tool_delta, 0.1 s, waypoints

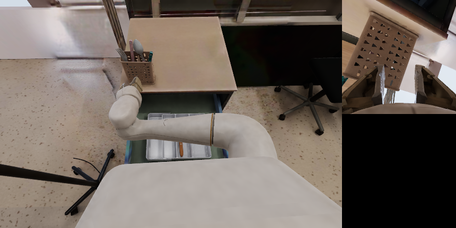R -177 576 452, -13 41 90, -89 35 -30, 49. Camera 1454, 0 89 46, 100 0 0

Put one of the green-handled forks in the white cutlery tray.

R456505508504487506499
